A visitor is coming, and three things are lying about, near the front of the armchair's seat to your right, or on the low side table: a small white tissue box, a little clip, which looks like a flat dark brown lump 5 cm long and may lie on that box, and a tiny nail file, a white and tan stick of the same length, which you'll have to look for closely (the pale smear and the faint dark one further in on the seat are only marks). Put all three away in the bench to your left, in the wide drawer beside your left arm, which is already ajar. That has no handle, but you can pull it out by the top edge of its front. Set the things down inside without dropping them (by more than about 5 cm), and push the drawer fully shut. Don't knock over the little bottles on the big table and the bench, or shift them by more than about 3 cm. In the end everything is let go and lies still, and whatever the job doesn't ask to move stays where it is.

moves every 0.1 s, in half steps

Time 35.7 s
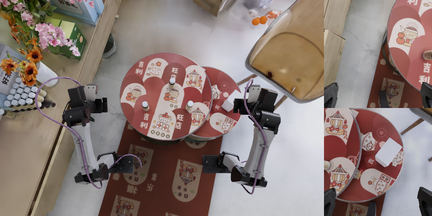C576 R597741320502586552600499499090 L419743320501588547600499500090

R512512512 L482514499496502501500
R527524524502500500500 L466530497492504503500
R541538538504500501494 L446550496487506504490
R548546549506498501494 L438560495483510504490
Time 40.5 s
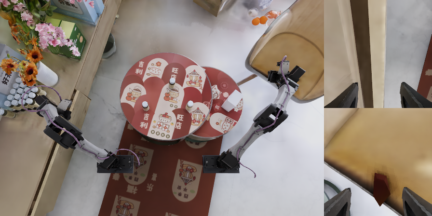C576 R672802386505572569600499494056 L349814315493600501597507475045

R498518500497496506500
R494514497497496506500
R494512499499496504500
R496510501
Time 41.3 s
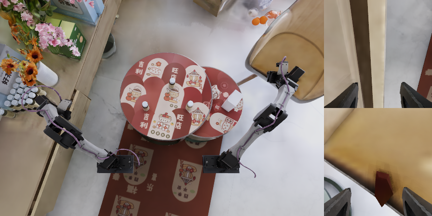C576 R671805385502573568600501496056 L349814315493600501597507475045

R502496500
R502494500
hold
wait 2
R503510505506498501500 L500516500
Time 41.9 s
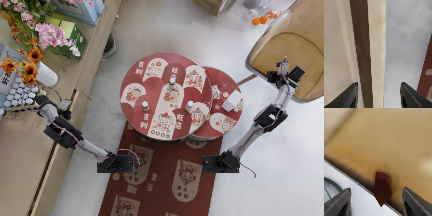C576 R672804386502573568600501496056 L349814315493600501597507475045

R507522507514496500500 L500532500
R511536512522494499500 L500544500
R511548512524494499500 L505556497
R512540516523496497500 L505554497
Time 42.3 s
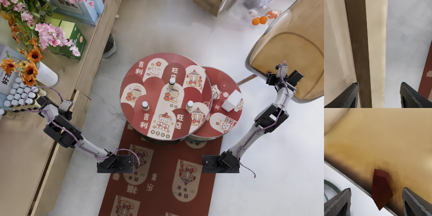C576 R673810385499568573600503498056 L349819315493600501597507475045

R511530520519496497500 L502544498
R506520517513498496500 L500532500
R501522510508498499500 L500528500
R499522506 L502528498
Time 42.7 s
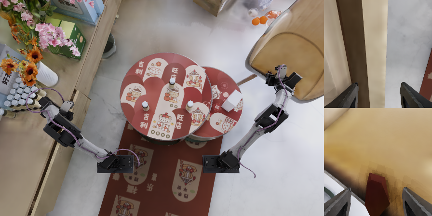C576 R674813387500564577600501500056 L348823315493600502597508475045

R497528504 L505530497
R498532500 L504528499
R496528497 L502528498
R498522498 L502530500
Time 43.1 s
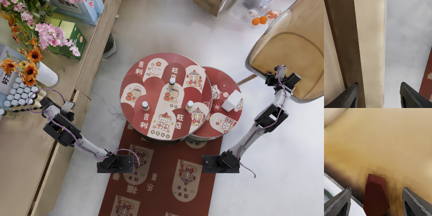C576 R674814388499563578600501500056 L349825315493600501597507475045

R498518498 L502530500
R498518498 L500526500
R498518498 L500520502
R496518497 L498514502
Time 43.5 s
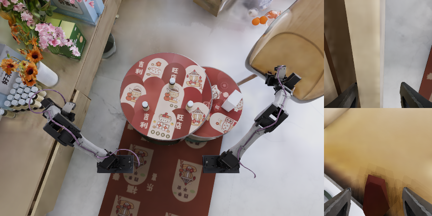C576 R674814388499562579600500501056 L349827314494600501597506475045

R497518495 L500512502
R497516495 L500512502
R497516495 L500512502
R497514495 L500512502
